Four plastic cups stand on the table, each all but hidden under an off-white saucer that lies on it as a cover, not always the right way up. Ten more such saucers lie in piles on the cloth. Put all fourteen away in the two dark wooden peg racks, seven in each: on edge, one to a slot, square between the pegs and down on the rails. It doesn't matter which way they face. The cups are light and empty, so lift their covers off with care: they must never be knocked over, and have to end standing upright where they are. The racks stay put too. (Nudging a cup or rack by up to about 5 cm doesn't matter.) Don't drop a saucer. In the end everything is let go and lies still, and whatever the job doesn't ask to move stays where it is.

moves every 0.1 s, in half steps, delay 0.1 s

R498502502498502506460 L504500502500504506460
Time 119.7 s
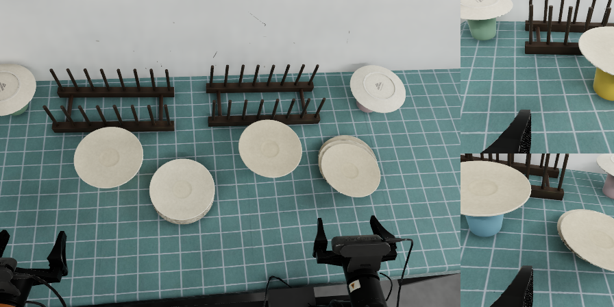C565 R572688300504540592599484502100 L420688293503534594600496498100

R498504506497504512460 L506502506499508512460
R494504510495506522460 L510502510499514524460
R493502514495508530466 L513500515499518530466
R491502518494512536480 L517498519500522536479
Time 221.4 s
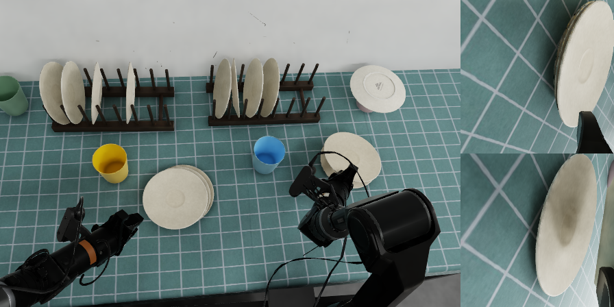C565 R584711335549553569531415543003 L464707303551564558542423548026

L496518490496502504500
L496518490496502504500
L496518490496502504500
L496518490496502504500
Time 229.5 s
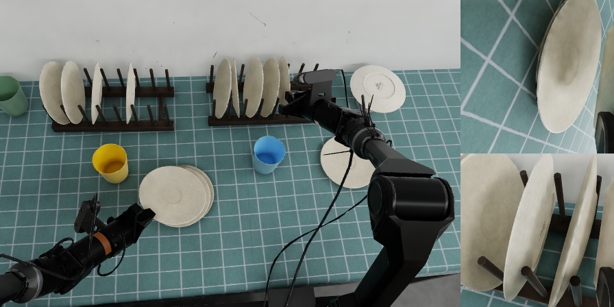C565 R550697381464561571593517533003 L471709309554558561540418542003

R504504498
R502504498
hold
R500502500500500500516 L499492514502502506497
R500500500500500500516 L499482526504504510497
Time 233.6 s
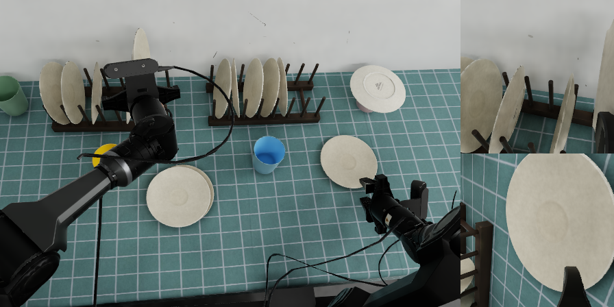C565 R597717328489570571519571433046 L462669369472548583596508528003

R497510484499510514500 L480492503503490516497
R494508490499506512500 L480490501503490514497
R488506491500502510500 L480490497502490510497
R486504493500502508500 L482490497502490508497
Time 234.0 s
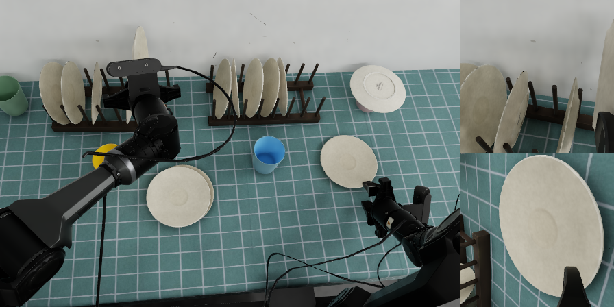C565 R598718326491570571513571431046 L461669370470546583595511528003

R486504495502500508500 L482492495502490508497
R486504495502500506500 L482492495502490508497
R486504495502500506500 L484494495502492508497
R490504496 L492494498502496504497
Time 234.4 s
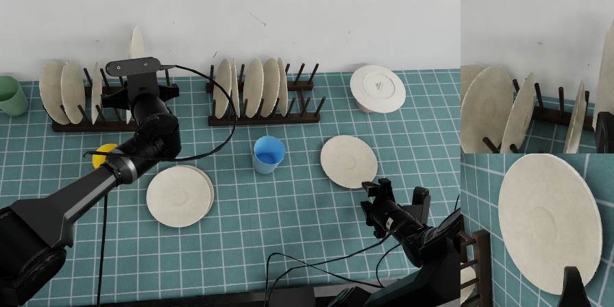C565 R597719326490570571512571431046 L460668370466545583594513531003

R496502498 L496496498
hold
hold
hold
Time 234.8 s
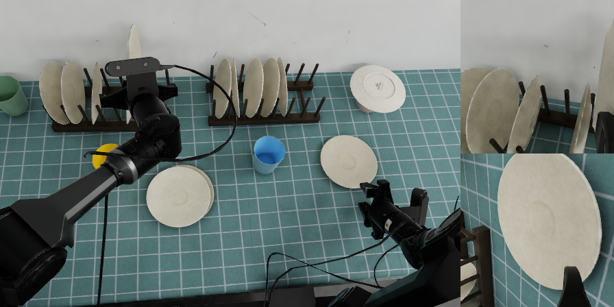C565 R596719325488569571511572431046 L459668370465544583594515532003

hold
hold
R498508508504500502500 L502518506496500500497
R493514514510498502500 L505536512
R495518522514498503500 L505556514488500499497
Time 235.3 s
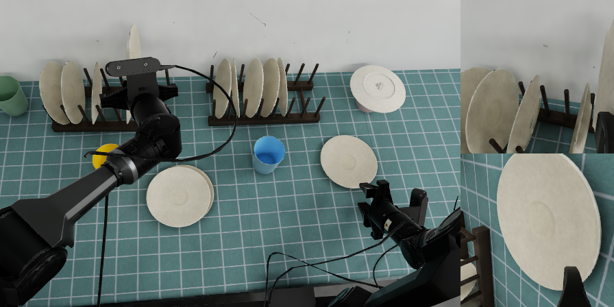C565 R596720326488569572510573432046 L459668370465544582594515532003

R499518530516500501500 L501566514484500495497
R502516536512500497500 L501572514480502491497
R504512540510500494500 L501576514478502489497
R505504532508500494500 L504556510484502491497
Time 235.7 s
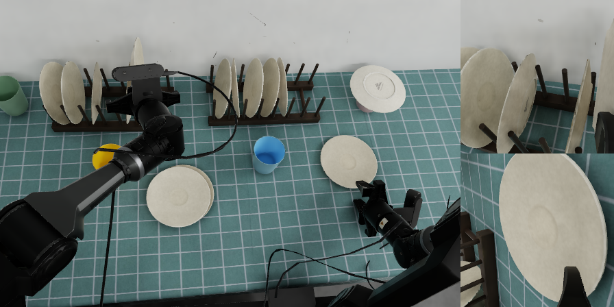C565 R596724330488563577508578437046 L459680371465553577594517531003

R503502528 L506552510484502491497
R501504524 L506548510486502491497
R501504524 L506546510486502491497
R501504520 L506540508488502493497
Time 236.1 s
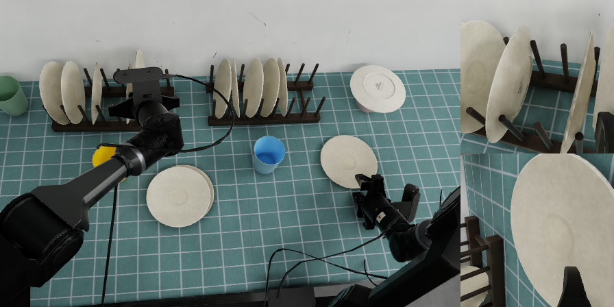C565 R596724334489561579509579440046 L459687372466559574594517530003

R499504516 L504534508490502494497
R499504512 L502530508492502494497
R499504512 L502526510492502494497
R502504510 L504524510494502494497
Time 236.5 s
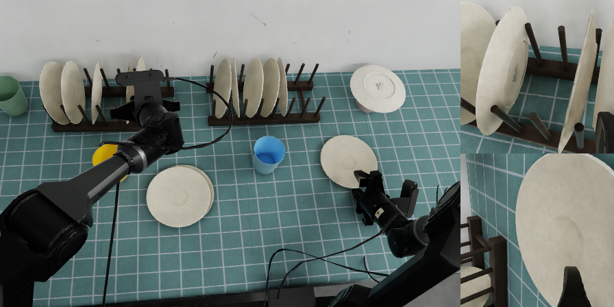C565 R596724336489561579510580440046 L459692372466563570594518529003

R502504510 L506524508494502494497
R502504510 L506524508494502496497
R502504510 L504522506494502494497
R502504508 L504514506496502494497
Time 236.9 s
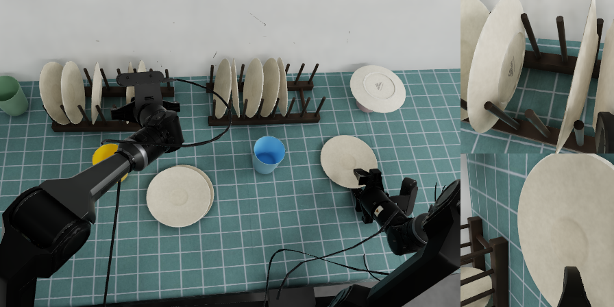C565 R596724337489561579510580440046 L459695372467565568594519528003

R502504504 L504510506498502494497
R502504504 L504506506
R502504504 L504506504
R502504502 L504506504
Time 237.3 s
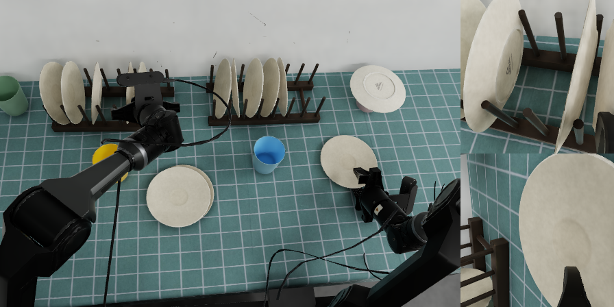C565 R596724338489561579510579440046 L459696372467566568594518527003

L504506504
L502506504
L500504502
R500504498
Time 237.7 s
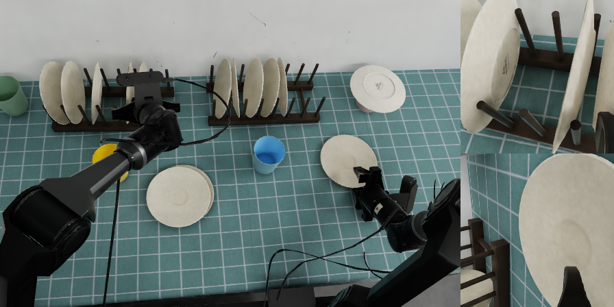C565 R596724338489561579510579440046 L460696373469566568595517527003

R500502496
hold
R500500498498500500460 L500500500500500500515
R498496498500500500460 L500500500500500500515
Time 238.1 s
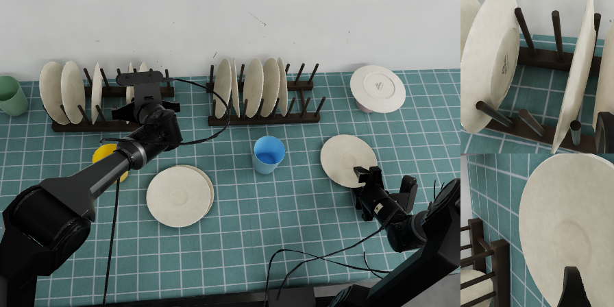C565 R596724338489562578510578439039 L460696373469566568595517527005

R498488504504498502469 L500500498500500500510
R498482508508498502489
R496484508506498500495 L505488482
R496486508506498500495 L511474466
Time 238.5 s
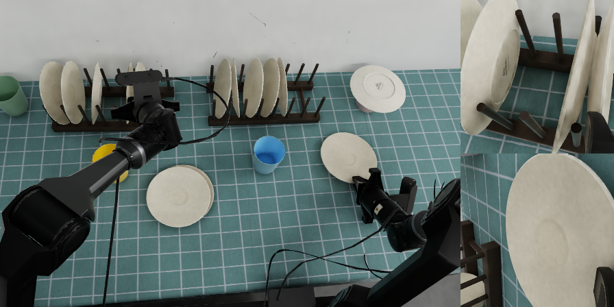C565 R596725337489564576509577437006 L459695373469566568595516527017

R496474506506498500495 L516476445497502488500
R498462502506498500495 L521488427495504476500
R496448498 L515508423494502462526
R496444494 L517518427494504454526
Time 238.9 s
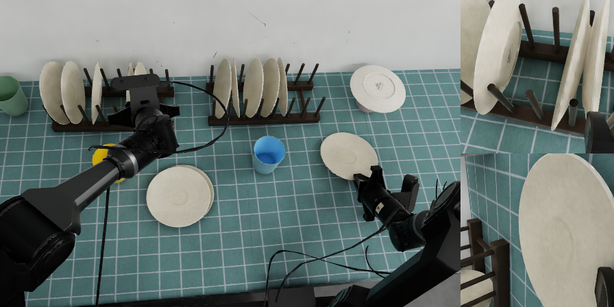C565 R596720338489562578510578439004 L461691364477569569596506526029

R498440490 L519526429492504450513
R499438488 L515528431492504448500
R496450494 L511528430492502448500
R496464502508500500498 L509528428492500448500
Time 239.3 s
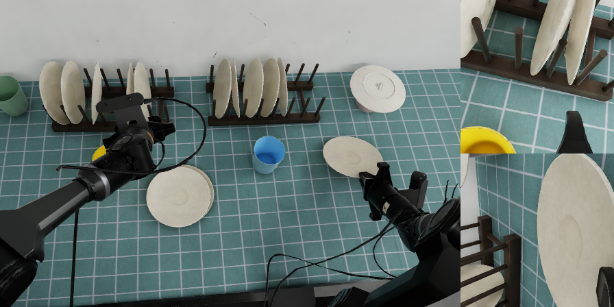C565 R596713335489564576510576436003 L464694352500574567595480523042

R498478506508500500498 L511526424492500448500
R498482506508500500498 L511526422490498448500
R498482506508500500498 L512526420490498448500
R498480508508500500498 L510526418488498449500
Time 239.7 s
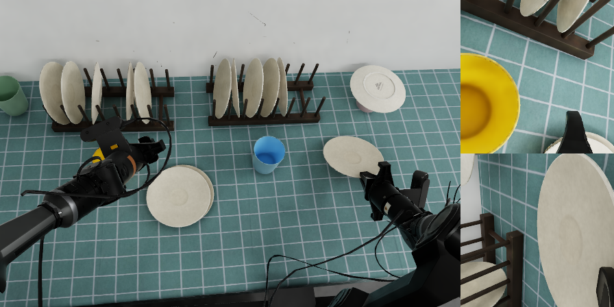C565 R596713335489565576510576436003 L465697342519574565588458523042

R500482508508500500498 L506526414488496449500
R500486508508500502498 L504526412488496449500
R500490506 L503520440492496466500
R498494504 L503520440492496466500
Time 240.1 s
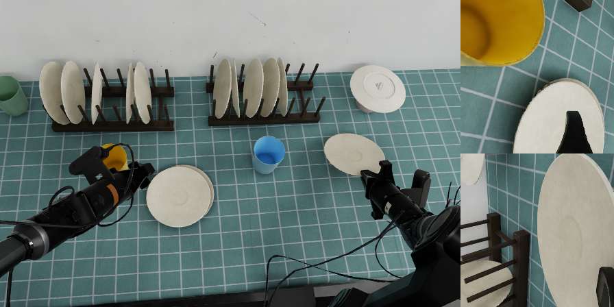C565 R596711336489562577510578438003 L465700328537570561573437527042

L501520432490496464500
L499520440489496468500
L499520442489496470500
L498518446491496474500
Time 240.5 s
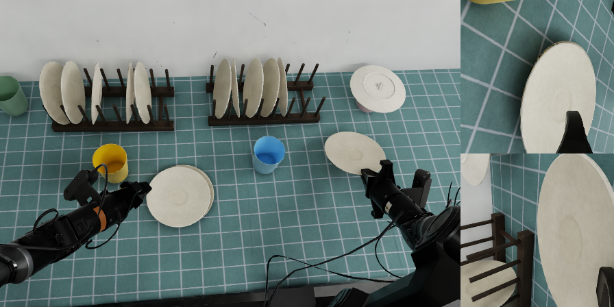C565 R596710336489561578510579439003 L465703318548565559560426532042

L498520446491496478500
L496518456491496480500
L497512472493496486500
L497514478492498490500
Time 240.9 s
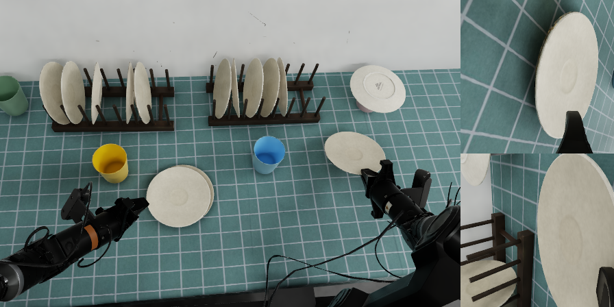C565 R596710336489561578509579439003 L465705310555561557549421536042

L499516480492498494500
L497520480492500496500
L497522480492500498500
L497522482490498498500
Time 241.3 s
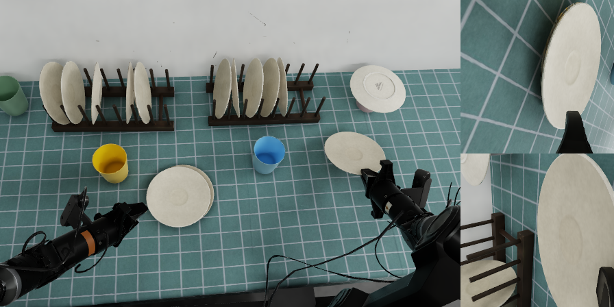C565 R596710336489561578509579439003 L465706308557560556546420538042

L497526480490498498500
L497526480490498498500
L499522484492500498500
L498516490494500500500
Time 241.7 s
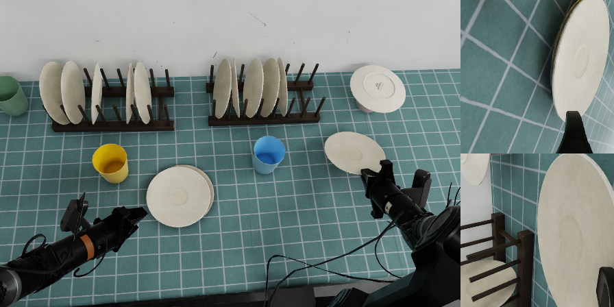C565 R596710336489561578509579439003 L465708306558561555545420540042

L498512494
L498512492
L498512494
L496512494
